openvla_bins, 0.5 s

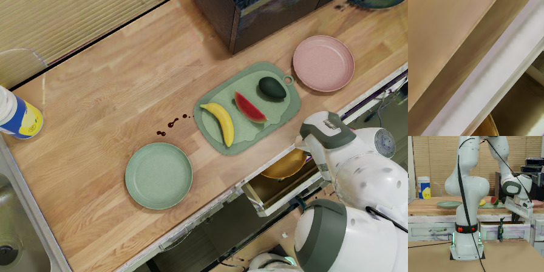R 339 54 1094, -25 10 96, 93 30 21, 7. Camera 991, 0 -25 -97

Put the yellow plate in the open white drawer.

125 128 145 159 131 92 0
